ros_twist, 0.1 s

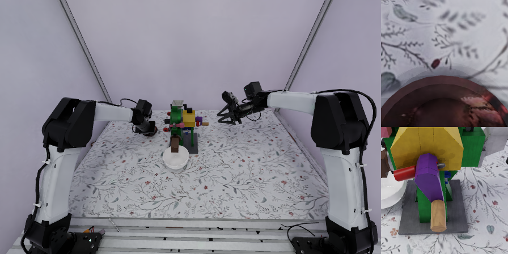R 469 -122 170, 4 91 -42, 100 -3 4, 44. L 533 265 20, 50 0 -86, 1 -100 0, 36. Camera -74 2 598, 74 3 -67, 2 -100 -2

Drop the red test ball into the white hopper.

right_twist: {linear: {x: -0.004, y: 0.003, z: -0.006}, angular: {x: 0.03, y: 0.02, z: 0.02}}
right_gripper: {position: 0.045}
left_twist: {linear: {x: 0.000, y: 0.000, z: 0.000}, angular: {x: 0.00, y: 0.00, z: 0.00}}
left_gripper: {position: 0.036}
